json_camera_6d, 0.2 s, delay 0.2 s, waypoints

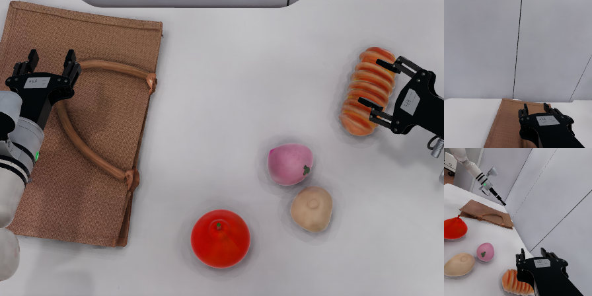R 212 -85 942, -70 -47 54, 37 -88 -28, 49. L -240 -123 980, 11 -75 65, 99 2 -14, 48. Camera 1043, 0 -32 -95
{"right": {"position": [0.212, -0.085, 0.942], "rotation": [-0.611, -0.004, -0.791, 0.371, -0.885, -0.282], "gripper": 0.049}, "left": {"position": [-0.240, -0.123, 0.980], "rotation": [-0.088, -0.661, -0.745, 0.990, 0.024, -0.137], "gripper": 0.048}}

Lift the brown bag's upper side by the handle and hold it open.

{"right": {"position": [0.201, -0.076, 0.948], "rotation": [-0.678, 0.044, -0.734, 0.225, -0.938, -0.264], "gripper": 0.049}, "left": {"position": [-0.244, -0.121, 0.989], "rotation": [-0.052, -0.733, -0.678, 0.993, 0.030, -0.110], "gripper": 0.043}}
